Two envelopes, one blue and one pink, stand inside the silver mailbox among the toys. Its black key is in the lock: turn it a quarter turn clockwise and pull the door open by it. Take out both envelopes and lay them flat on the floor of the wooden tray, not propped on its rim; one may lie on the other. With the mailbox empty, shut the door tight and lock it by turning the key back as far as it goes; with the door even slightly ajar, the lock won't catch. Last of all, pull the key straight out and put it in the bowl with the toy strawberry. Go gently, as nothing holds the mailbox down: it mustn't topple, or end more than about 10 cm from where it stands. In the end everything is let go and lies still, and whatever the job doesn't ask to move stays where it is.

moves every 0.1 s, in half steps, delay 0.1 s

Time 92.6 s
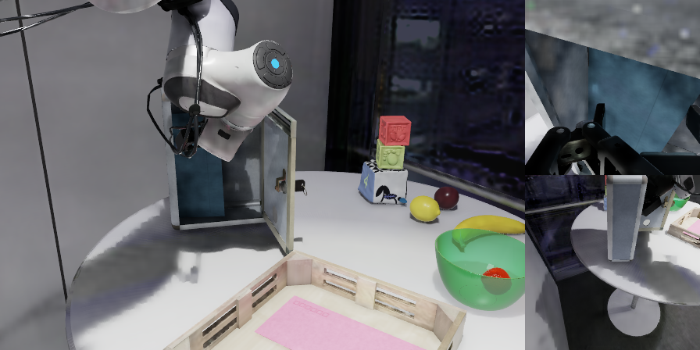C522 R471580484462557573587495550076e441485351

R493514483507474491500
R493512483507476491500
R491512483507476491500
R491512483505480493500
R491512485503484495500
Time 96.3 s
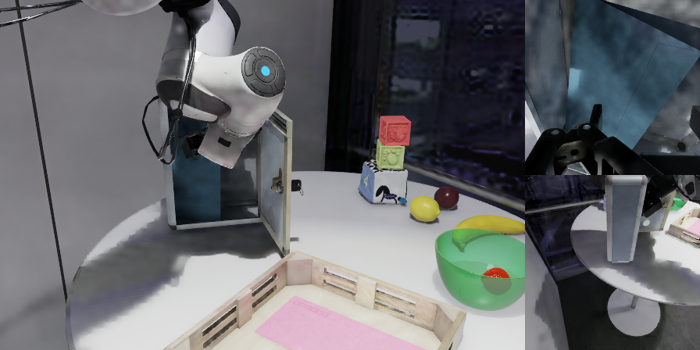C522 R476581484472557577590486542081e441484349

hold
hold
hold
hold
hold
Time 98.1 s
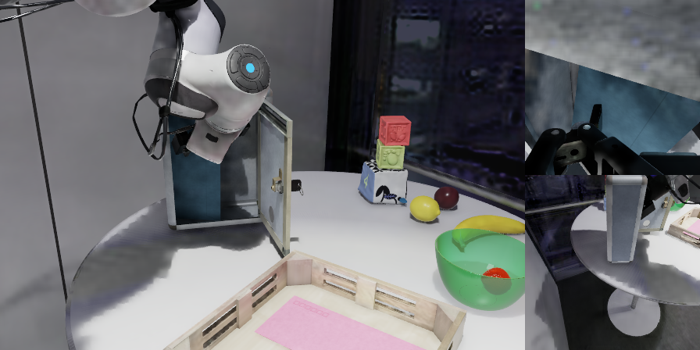C522 R471581489472557577589487543081e440485353

R515510514
R510508512
R506508509
R503506506
hold
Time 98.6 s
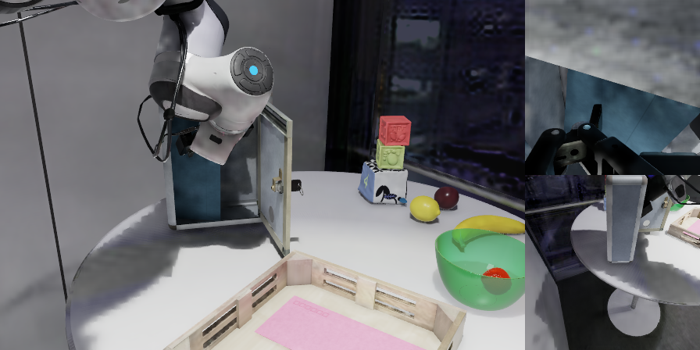C522 R472582491473557577590486542081e441487354

hold
hold
hold
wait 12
R493498495498498502474
R489498496499498504474
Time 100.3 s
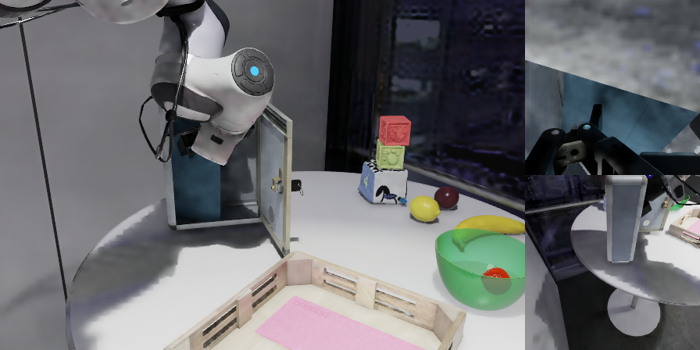C522 R473582491473557577590486542080e441487355

R483498495497496505476
R479498494497494507486
R479498494497494507495
R483498493497496505500
R486498488498490502500
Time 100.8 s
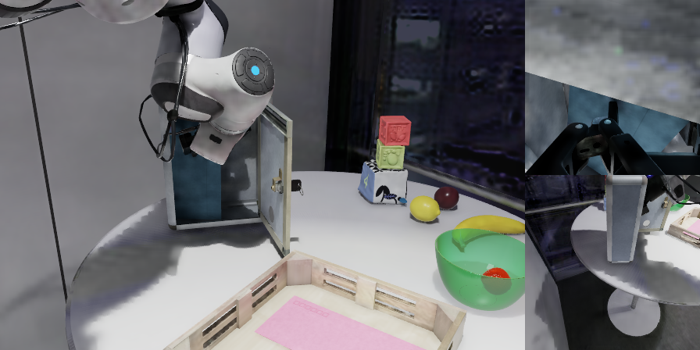C522 R471582491471557577590489543055e441487354

R487496482498484502500
R486496476498482502500
R489494473500482502500
R491490473500482500500
R491490473502482500500
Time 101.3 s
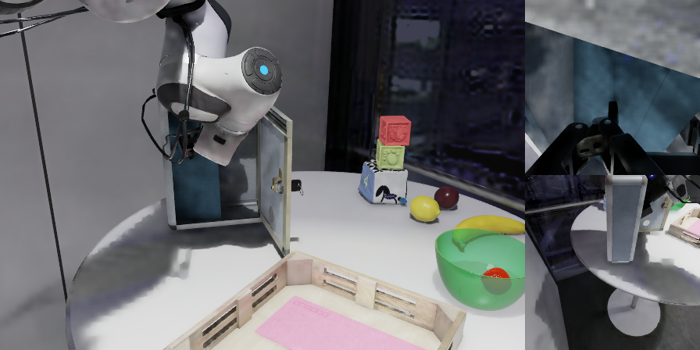C522 R470583488465558574586490549055e441487354

R489490473502480500500
R489492473504480499500
R489492473504480497500
R489492473506482497500
R490492475504484497500
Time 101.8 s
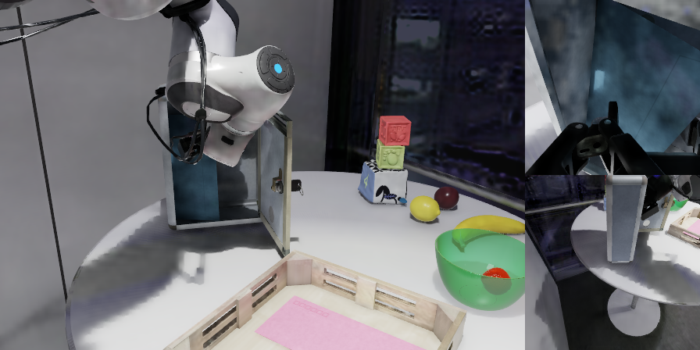C522 R469582484458558570582490557055e442486352

R490492477504488497500
R491494481504490497500
R489494486504492497500
R490496488504494497500
R490496490504494499500
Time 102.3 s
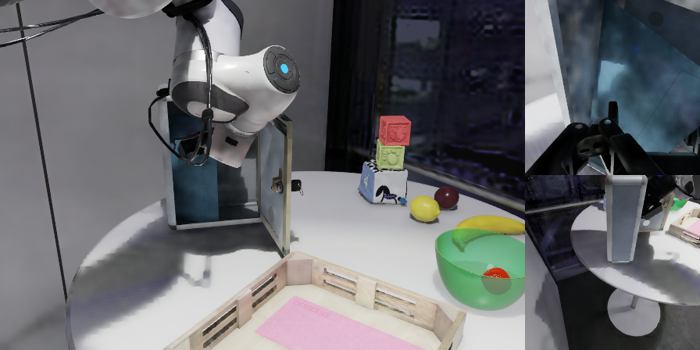C522 R469582482456558569580489560055e442486351

R490496492504494499500
R491494493504494499500
R493494495
R495494497
R496496499
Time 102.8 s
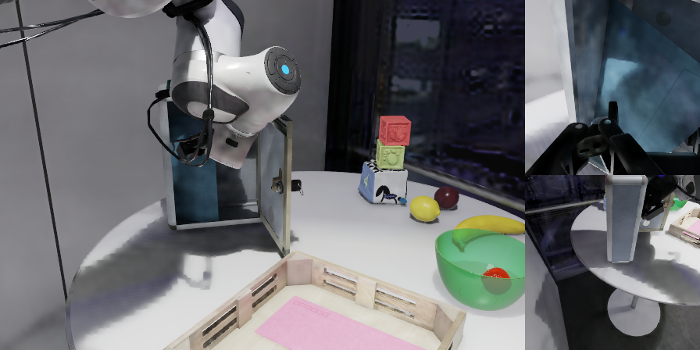C522 R468582481455558568578488561055e442485350

R496496501
hold
hold
hold
hold
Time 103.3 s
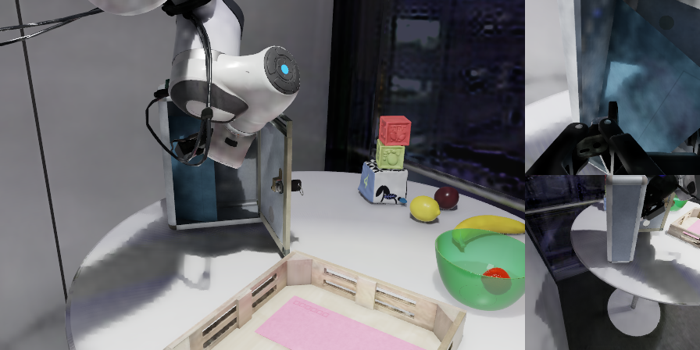C522 R467581480455557568578488562055e441485350

hold
R504500499500500500460
R508500497500498498460
R509498494500498498460
R509498494502496498460
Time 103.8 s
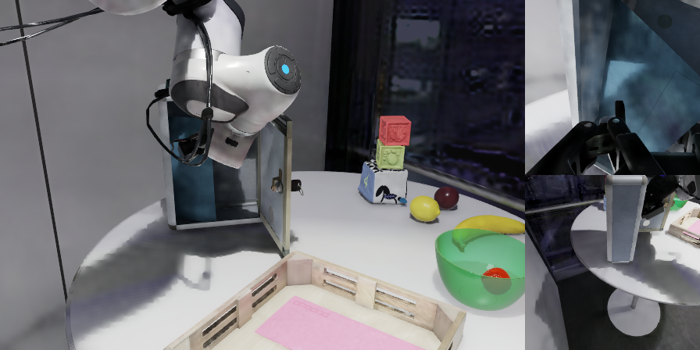C522 R468581480455557569578488562039e441485350

R507498495502496498465
R509498494502496498474
R508500497500498498484
R508500499500498500493
R510500500
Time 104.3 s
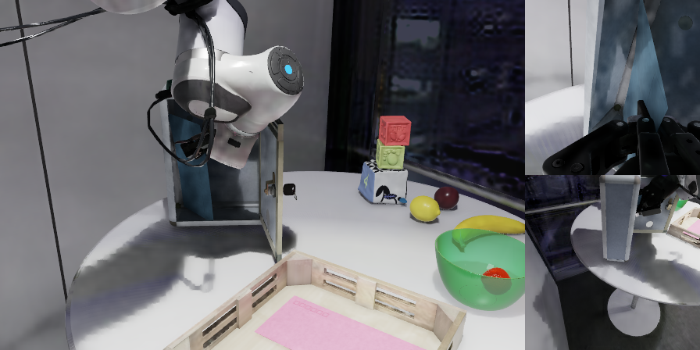C522 R468581479454557568576486563002e441484349

R508500501
R508500501
R506500501
R507500503
R505500503
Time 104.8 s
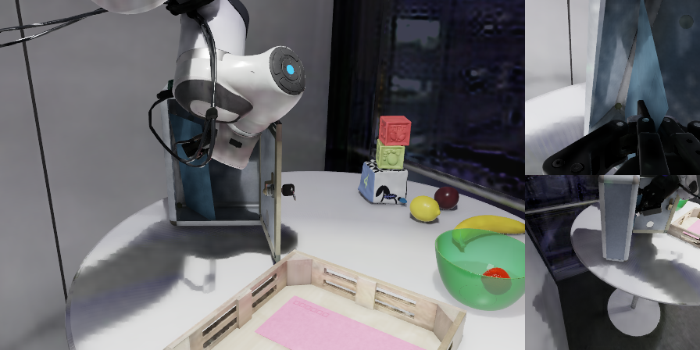C522 R469581479454557568577486563002e441484349

hold
R501502504
R500504502
R498504502
R499504504
